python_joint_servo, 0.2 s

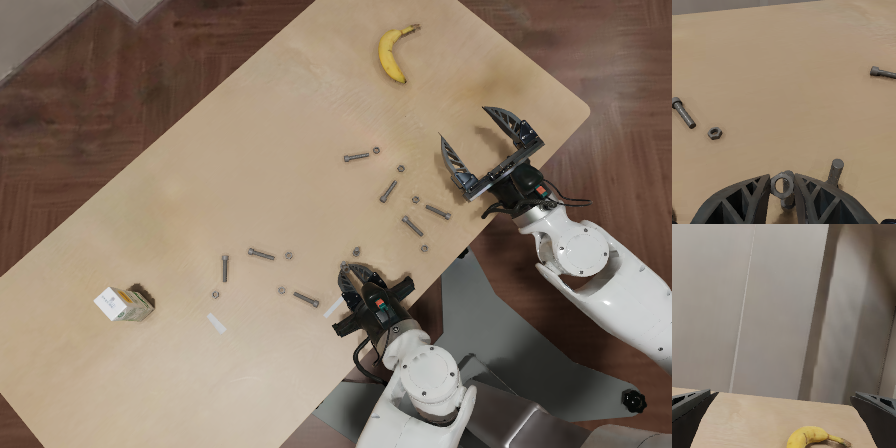R joints -105 -86 90 -105 -7 -5 -8, 504 -234 182, 99 -9 11, -10 -98 16, 79. L joints 34 -50 10 -108 -84 -3 58, 475 57 70, 81 -16 -56, -20 -98 -1, 12. Camera 409 138 892, 17 -15 -97, -69 -73 -1
right.servo_j([-1.831, -1.508, 1.569, -1.836, -0.118, -0.086, -0.147])
right.gripper.move(0.079)
left.servo_j([0.590, -0.868, 0.172, -1.878, -1.457, -0.052, 1.021])
left.gripper.move(0.012)

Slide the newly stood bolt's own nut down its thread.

left.servo_j([0.600, -0.880, 0.173, -1.868, -1.450, -0.061, 1.024])
left.gripper.move(0.006)
